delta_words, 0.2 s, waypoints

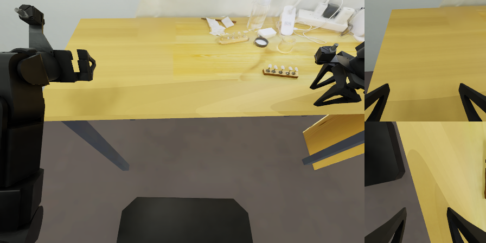R 362 329 280, -27 96 6, 22 0 98, 56. L -281 290 346, 1 58 82, 100 0 -2, 99. Base. Camera 386, 1 86 51, 100 -1 0

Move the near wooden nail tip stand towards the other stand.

R up 1 tipaway 1 open 1 L left 1 away 1 tipaway 0 B519503503
